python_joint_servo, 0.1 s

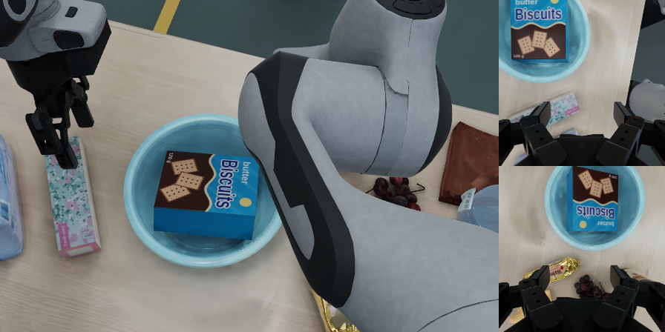R joints -12 1 36 -119 11 119 -132, 483 3 280, -8 16 -98, 96 27 -3, 72. L joints 20 -8 -6 -128 -12 97 45, 401 299 278, -31 -27 -91, -89 -26 38, 76. Camera 122 -48 1037, 39 14 -91, 35 -94 0
right.servo_j([-0.208, 0.011, 0.627, -2.079, 0.193, 2.071, -2.296])
right.gripper.move(0.072)
left.servo_j([0.347, -0.146, -0.113, -2.225, -0.210, 1.697, 0.781])
left.gripper.move(0.076)

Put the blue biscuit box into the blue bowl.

right.servo_j([-0.207, 0.011, 0.628, -2.085, 0.194, 2.078, -2.296])
right.gripper.move(0.085)
left.servo_j([0.346, -0.143, -0.115, -2.226, -0.202, 1.701, 0.782])
left.gripper.move(0.085)
